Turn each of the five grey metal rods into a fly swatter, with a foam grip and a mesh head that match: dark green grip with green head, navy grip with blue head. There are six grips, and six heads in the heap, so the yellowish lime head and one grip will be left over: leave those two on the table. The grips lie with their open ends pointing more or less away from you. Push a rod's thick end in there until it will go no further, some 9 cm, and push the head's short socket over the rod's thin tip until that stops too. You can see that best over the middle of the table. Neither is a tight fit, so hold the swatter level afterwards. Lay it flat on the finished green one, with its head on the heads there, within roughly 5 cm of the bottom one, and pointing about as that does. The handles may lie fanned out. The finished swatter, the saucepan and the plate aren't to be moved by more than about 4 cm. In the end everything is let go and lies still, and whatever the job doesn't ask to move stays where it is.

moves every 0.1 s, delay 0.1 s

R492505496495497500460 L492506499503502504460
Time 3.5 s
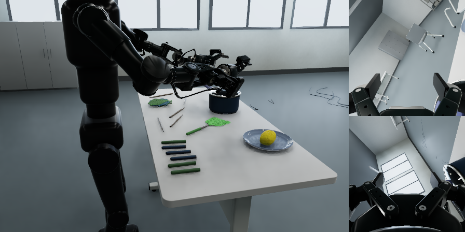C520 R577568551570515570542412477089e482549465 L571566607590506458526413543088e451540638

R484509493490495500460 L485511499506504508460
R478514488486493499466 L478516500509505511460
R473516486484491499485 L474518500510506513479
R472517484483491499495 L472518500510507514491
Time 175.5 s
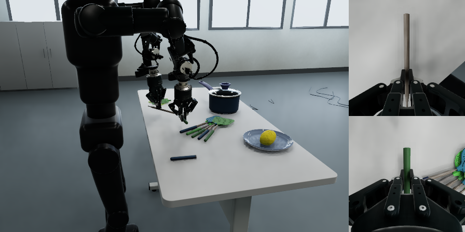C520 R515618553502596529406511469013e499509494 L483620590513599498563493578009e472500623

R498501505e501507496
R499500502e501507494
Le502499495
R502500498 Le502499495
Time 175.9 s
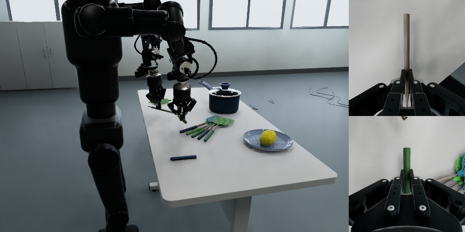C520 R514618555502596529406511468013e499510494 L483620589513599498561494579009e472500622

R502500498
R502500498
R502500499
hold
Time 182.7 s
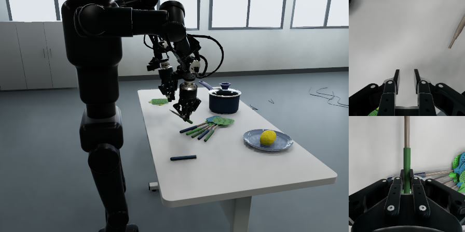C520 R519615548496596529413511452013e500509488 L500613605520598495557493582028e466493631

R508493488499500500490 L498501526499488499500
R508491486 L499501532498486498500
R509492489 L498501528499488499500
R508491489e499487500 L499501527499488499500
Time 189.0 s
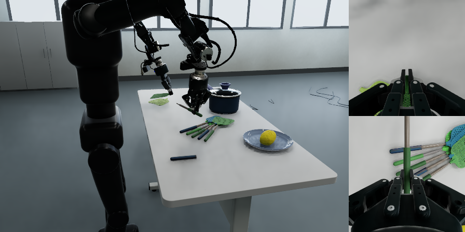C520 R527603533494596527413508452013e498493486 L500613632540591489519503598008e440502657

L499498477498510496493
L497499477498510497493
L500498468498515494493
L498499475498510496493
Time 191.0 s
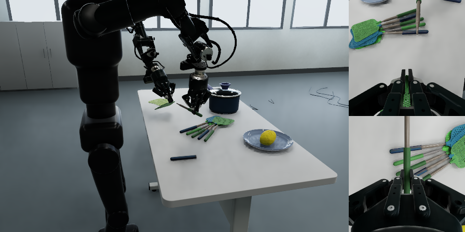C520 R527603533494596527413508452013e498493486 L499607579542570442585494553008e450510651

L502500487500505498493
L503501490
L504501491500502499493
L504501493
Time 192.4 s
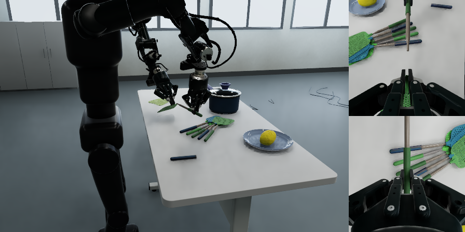C520 R527603533494596527413508452013e498493486 L502606570541567438587493549008e454513647

L507493486
L506495488
L506497488
L504498490
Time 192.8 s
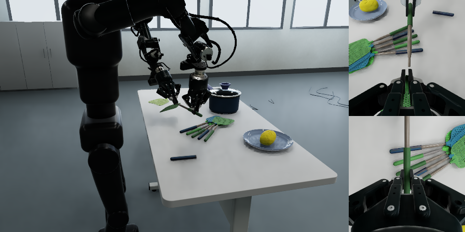C520 R527603533494596527413508452013e498493486 L505604564541567438586493550008e457513645

L502498492
L500498493
L499499493
L499499493
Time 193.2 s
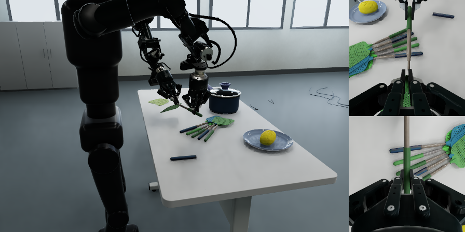C520 R527603533494596527413508452013e498493486 L506603562541567438586493550008e458514643

L499498493
R499500502 L503498495
L508499499
L505498499
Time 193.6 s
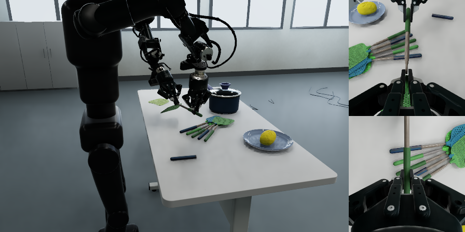C520 R527603533494596527413508452013e498493486 L507603561541567438586493550008e459514642

L499497496
L498497496
L500497497
L501497498
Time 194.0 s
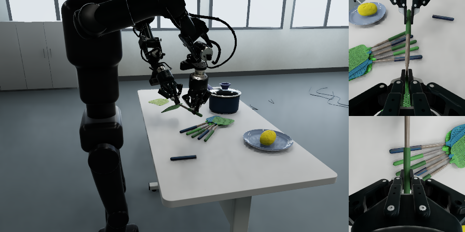C520 R527603533494596527413508452013e498493486 L507602560541567438586493550008e460514642

L500496497
L500496497
L501496497
L502497496505500503493
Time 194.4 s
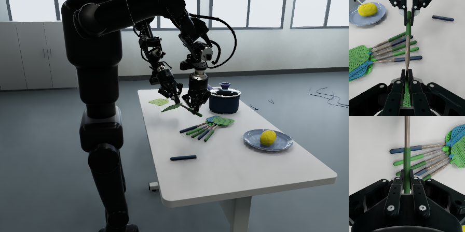C520 R527603533494596527413508452013e498493486 L507602559541567438586493550008e460512641

L502497496511500506493
L502497494513500506493
L502498494513500506493
L502498493512501507493
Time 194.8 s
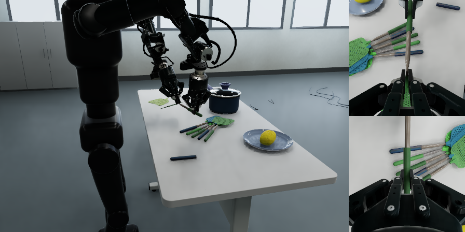C520 R527603533494596527413508452013e498493486 L507602559535580451586493550008e465508636

L504499495513500507493
L504499495513500506493
L504499494513500506493
L504500494513500506493
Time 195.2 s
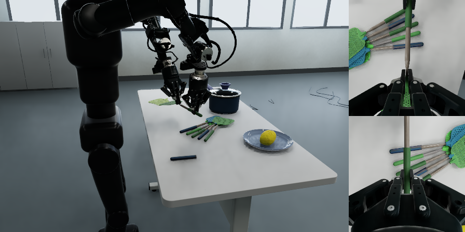C520 R527603533494596527413508452013e498493486 L508603558525591468586494550008e471504625

L504500494513500506493e512481453
L504500493508500504493e508480462
L507498493503501500493
L504499495
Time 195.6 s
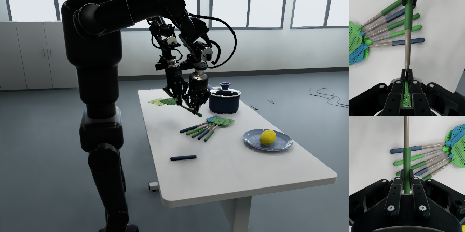C520 R527603533494596527413508452013e498493486 L509604556519596481587493549008e475498611

L503500495
L503500494e501490484
L503499493e500488482
L506498495497501497493
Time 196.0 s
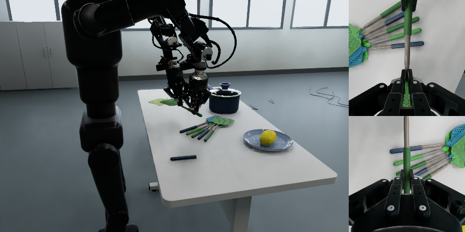C520 R527603533494596527413508452013e498493486 L510604554518596481587493550008e475497608

L505499494493501495493
L502499496495500497493
R499499502 L501499498
R499499502 L502499498
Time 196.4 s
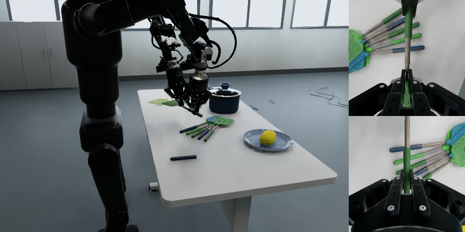C520 R527603533494596527413508452013e498493486 L511604553522595476587493549008e475496608

R499499502 L502499497
L502498497
L502498497
L502498497
L502498497
L502498497499500499514
L502498497499500499513
L501499498499500500510
R502501497
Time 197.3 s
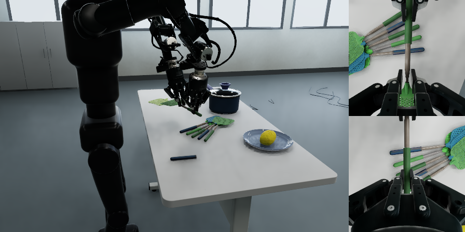C520 R526602534494596528413508452013e498493486 L511603552522594475587493549019e475496608

R502501497
R501501498
hold
L500490501
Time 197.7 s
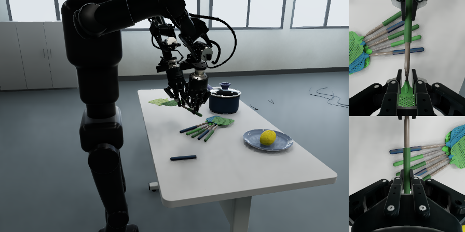C520 R527603534494596528413508452013e498493486 L511603552522594475587493549020e475495609

L500479500
L498475506499500499520
L494477514500500499520
R499501501500504500490 L491483525500500500512e489475515
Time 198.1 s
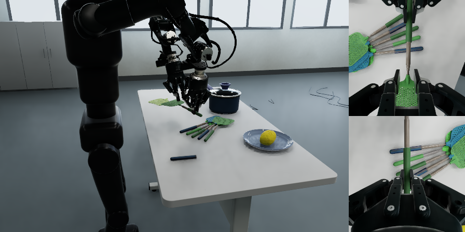C520 R527603534494596527413508452013e498493486 L510596554522594475587493549032e473491611

R498502503500508501490e499497505 L489487530e487476517
R496502504501509501490e499497505 L490490532
R497502504501510500490 L489491531501498501500
R496502505501512500490 L488492532502497502500
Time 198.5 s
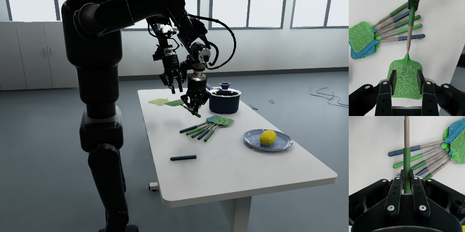C520 R526604534497596528407508464013e497492487 L505591568521595476586493550039e468481619

R496502506501512500490 L488492532502497503500e486482512
R496502506502513501490 L487492532502496504500e486481508
R496502506502513501490 L488491532503496503500
R495503504501513501490 L488492532503496503500
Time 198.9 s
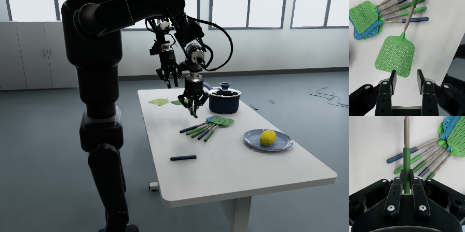C520 R525605536503595530402508483013e497492487 L500589582518597481584495554039e462475625

R494503505501513501490 L488493532503496504500
R495504505502513501490 L487493533503495504500e486484504
R495504505502512501490 L488493532503496504500e487483500
R495504504501513501490 L489492531503496504500
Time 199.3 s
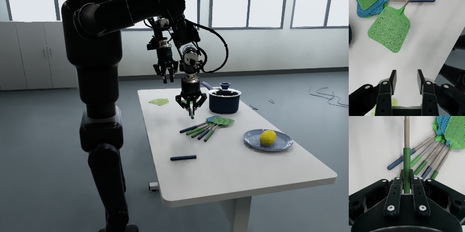C520 R524606537508595531400508502013e498493486 L494586595512598486581498558039e456471629

R494503505501514501490 L488493532503495504500
R494503505502512501490 L488494529503496503500
R494504506502514501490 L490494525502497503500e491488495
R494505507502518501490 L491495523502497503500e494487490
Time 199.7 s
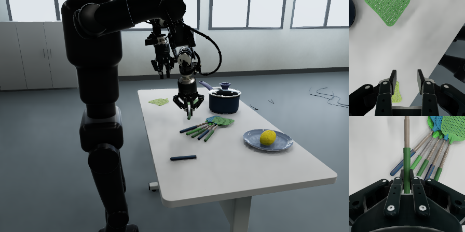C520 R523608538514594530403507523013e498496485 L489584608507599490577501563039e452467630

R492505508502519501490 L497496514
R491506508502519501490 L500498503
R491506508502518501490
R491506508502518501490 Le503494486
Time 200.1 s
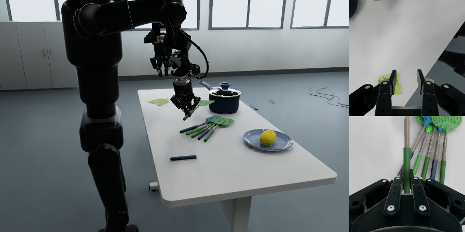C520 R521610539522594527414506550013e499499486 L489583611507600493577499564039e451464628

R491505509502519501490 Le504494484
R491505509502519501490
R491506509502518501490
R491506509502518502490
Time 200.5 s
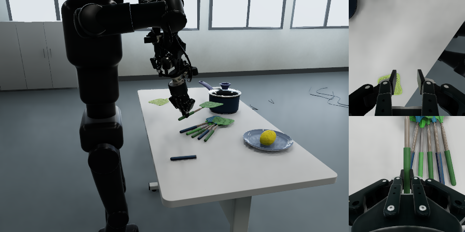C520 R518612541529593522432504573013e499504489 L489583611507600493577499564039e452463625

R492506509502518502490
R494506508502518500490e497503520 Le503496487
R496513507501513500490e496505523 Le503496487
R501517507501507499490
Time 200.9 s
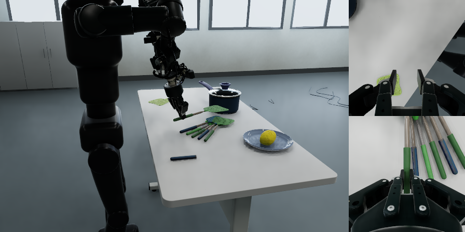C520 R514616543533593516452502587013e499507494 L488583611507600493577499564039e452463623

R500513504501504500490
R499513501e497504511
R502513502e497503512
R504511503
